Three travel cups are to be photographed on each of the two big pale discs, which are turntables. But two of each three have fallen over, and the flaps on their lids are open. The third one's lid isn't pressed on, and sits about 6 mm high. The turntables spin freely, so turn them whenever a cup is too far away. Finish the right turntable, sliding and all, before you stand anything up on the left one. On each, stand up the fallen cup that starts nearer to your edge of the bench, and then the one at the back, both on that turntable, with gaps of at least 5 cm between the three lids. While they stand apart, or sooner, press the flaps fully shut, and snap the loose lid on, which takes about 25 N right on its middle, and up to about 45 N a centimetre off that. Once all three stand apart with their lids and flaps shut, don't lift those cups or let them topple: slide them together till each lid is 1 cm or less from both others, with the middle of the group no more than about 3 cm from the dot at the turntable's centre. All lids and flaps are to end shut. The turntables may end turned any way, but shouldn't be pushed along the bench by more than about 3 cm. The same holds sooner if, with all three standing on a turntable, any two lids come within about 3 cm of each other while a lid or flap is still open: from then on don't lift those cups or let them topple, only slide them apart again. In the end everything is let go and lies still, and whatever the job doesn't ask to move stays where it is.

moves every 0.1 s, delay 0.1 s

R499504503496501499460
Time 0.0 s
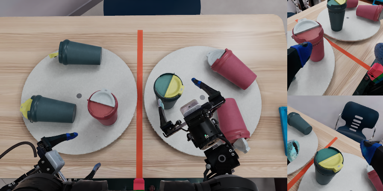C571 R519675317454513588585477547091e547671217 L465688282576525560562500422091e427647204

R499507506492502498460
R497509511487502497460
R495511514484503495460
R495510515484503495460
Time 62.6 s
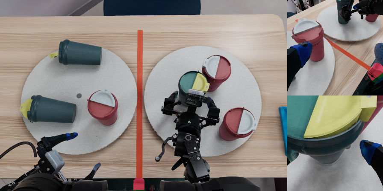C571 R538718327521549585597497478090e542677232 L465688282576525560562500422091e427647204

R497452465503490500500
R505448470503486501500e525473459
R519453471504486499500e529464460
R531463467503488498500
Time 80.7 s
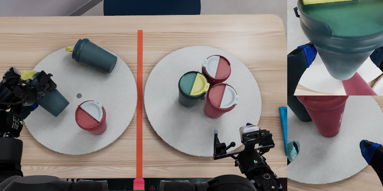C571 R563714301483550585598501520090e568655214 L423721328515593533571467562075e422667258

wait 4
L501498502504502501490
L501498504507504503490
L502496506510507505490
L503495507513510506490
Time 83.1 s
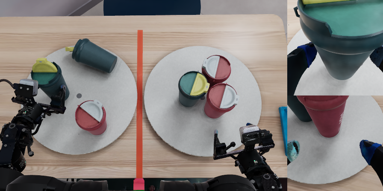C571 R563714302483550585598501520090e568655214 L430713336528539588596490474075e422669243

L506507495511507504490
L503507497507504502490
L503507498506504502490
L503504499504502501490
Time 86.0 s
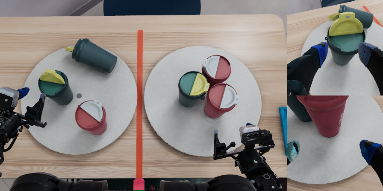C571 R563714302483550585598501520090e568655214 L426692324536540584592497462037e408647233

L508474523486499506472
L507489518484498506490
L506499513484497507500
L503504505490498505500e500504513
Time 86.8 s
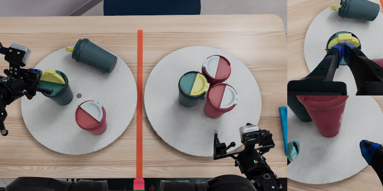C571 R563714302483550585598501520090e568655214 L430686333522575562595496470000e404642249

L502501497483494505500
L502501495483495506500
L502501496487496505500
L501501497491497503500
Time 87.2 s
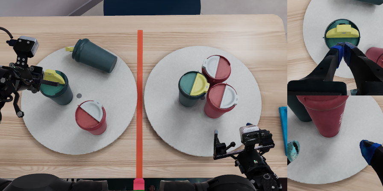C571 R563714302483550585598501520090e568655214 L431687331512589544598498478000e407647257

L500501498495498502500
hold
L499502499
L499502499
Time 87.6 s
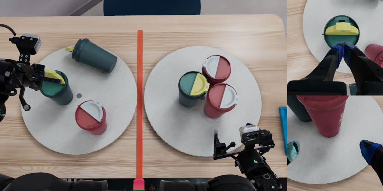C571 R563714302483550585598501520090e568655214 L431687331509592539598499480000e408648261

L499502499
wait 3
L502514504
L503528508498501501500
L504525506
L503519509
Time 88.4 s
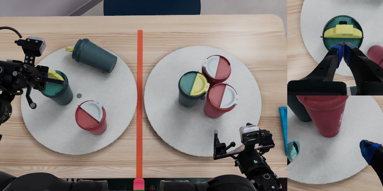C571 R563714302483550585598501520090e568655214 L432694332508593536598500480000e410651262

L502516515
L502518509
L501516503
L499512497499500500500
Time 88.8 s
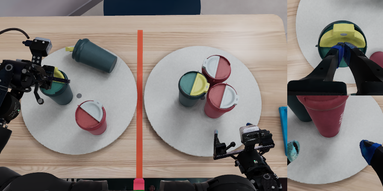C571 R563714302483550585598501520090e568655214 L432700336508593536598500480000e413654265

L500511492496501500500
L500509492496501500500
L500510491496500500500
L500500496499500500500e496494500
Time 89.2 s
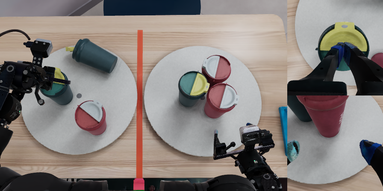C571 R563714302483550585598501520090e568655214 L432702336508593537598500480000e413654265

L500490502501500500500e495492501
L501480500
L499471500
L499478501
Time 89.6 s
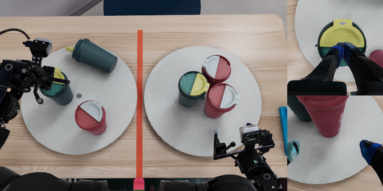C571 R563714302483550585598501520090e568655214 L432699334508593535598499480000e412652265

L500490502
L500498500
hold
hold
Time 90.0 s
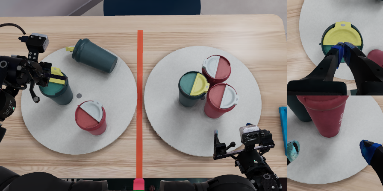C571 R563714302483550585598501520090e568655214 L432694335508593536598500480000e411651265

hold
hold
L511499503
L521498506
L533501508499502499500
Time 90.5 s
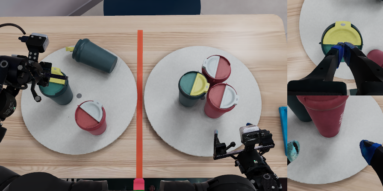C571 R563714302483550585598501520090e568655214 L434694335507593536598500481000e412651266

L536505508
L535506508499501499500
L532512506498501499500e514503517
L530517506e514503516
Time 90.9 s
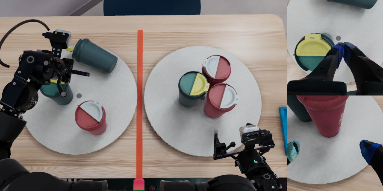C571 R563714302483550585598501520090e568655214 L448696338509593534598498479000e418655273

L529520505498500500500
L529520504498500500500
L528522504498500501500
L527522503
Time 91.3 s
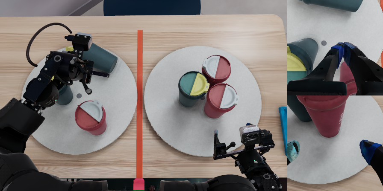C571 R563714302483550585598501520090e568655214 L460704339510595531598497479000e425658278

L528522502499500500500
L528523502498500500500
L527524501
L526525500498500501500
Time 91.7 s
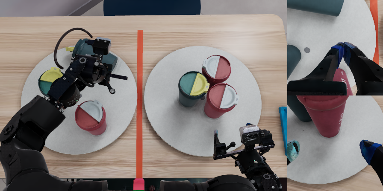C571 R563714302483550585598501520090e568655214 L471713340510595529598497478000e434662282

L526525499
L526525498498500502500
L523527497498500502500
L522529498498499502500
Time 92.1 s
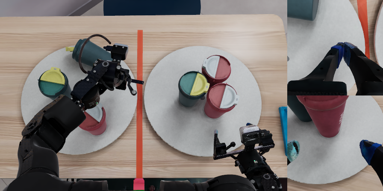C571 R563714302483550585598501520090e568655214 L482723340509596528598498478000e445664284

L514522498
L508516497
L503513500
L500512500
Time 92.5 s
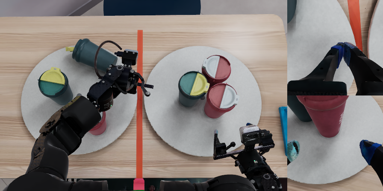C571 R563714302483550585598501520090e568655214 L487730340507596526598498480000e453666284

L501510499
L501508499
L501507499
L501506499
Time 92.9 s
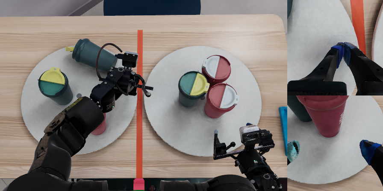C571 R563714302483550585598501520090e568655214 L487734340506596526598499480000e455666284

L501506500
L500508486496500501500
L499510473492499501500
L500510461493500501500
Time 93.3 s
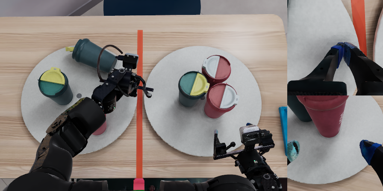C571 R563714302483550585598501520090e568655214 L487735338506597525598499480000e455667283

L499508456495501501500
L496508452496501501500
L493508452496501501500
L492508455496501501500
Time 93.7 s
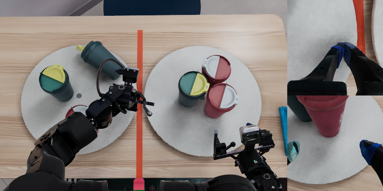C571 R563714302483550585598501520090e568655214 L487735325506597524598499480000e447671276

L487507456496501501500
L483507455496501501500
L482507456496501501500e482508465
L479507459496500502500e484507462
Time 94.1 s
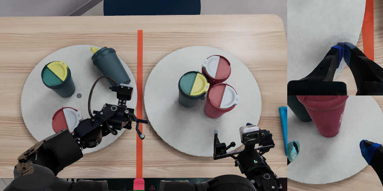C571 R563714302483550585598501520090e568655214 L482735312506597525598499479000e438673267

L475506460496499501500
L473506462496500501500
L471506466496500502500
L468506468496499502500e483494466
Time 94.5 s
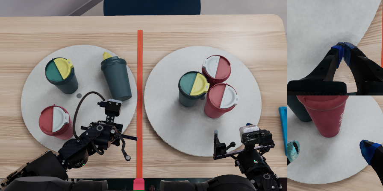C571 R563714302483550585598501520090e568655214 L474735301506597525598499479000e430673255

L468506471496499501500e487493465
L468506474496499502500
L466506477497499502500
L473506482497499502500
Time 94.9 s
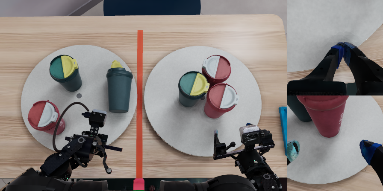C571 R563714302483550585598501520090e568655214 L463735293506597525598499479000e424670244

L481506485496499502500
L493501496499500500500e502500489
L498497503502500500500e505503490
L501479502
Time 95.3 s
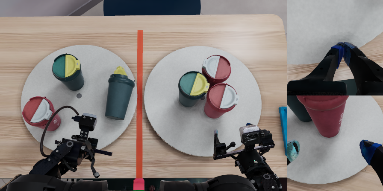C571 R563714302483550585598501520090e568655214 L456735291505597525598500479000e420667240

L502461501
L501471504
L501490503e500500497
Le503502496
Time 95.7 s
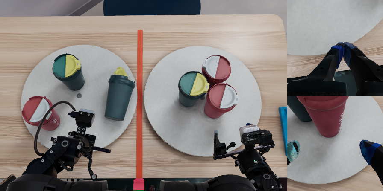C571 R563714302483550585598501520090e568655214 L457725292506596526598500479000e418665240

hold
hold
hold
L496492507499500500500
L491484514497501501500
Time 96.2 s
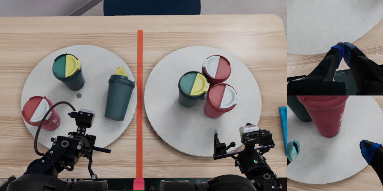C571 R563714302483550585598501520090e568655214 L457725291506597525598500480000e418665240

L484469527496501502500
L480458534495500502500
L476453537497500502500
L475453534497500502500
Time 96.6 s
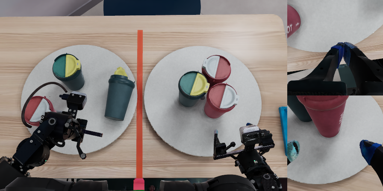C571 R563714302483550585598501520090e568655214 L451713300504599516598499478000e416662250

L470456530495499503500
L466458528495498504500e477445533
L463473517494498504500
L465488508495498503500
